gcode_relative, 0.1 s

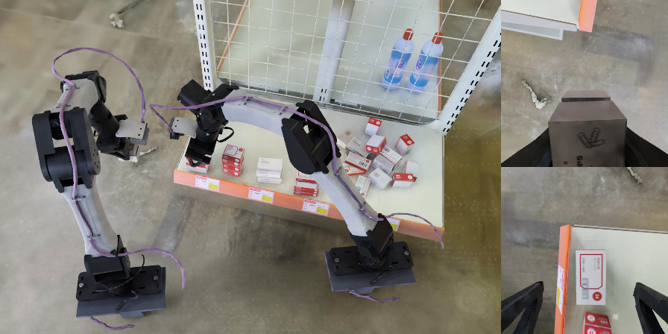R 341 107 82, 9 34 -94, 96 -27 -1, 82. L 344 297 107, -5 -25 -97, -99 16 1, 38. Camera -377 32 1050, 56 -6 -83, -10 -99 0

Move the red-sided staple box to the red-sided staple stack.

T1 G91 G1 X1.4 Y0.8 Z-9.4 A0.0 B0.0 C0.0 S82.7
T2 G91 G1 X0.0 Y0.0 Z0.0 A0.1 B0.1 C-0.4 S0.0
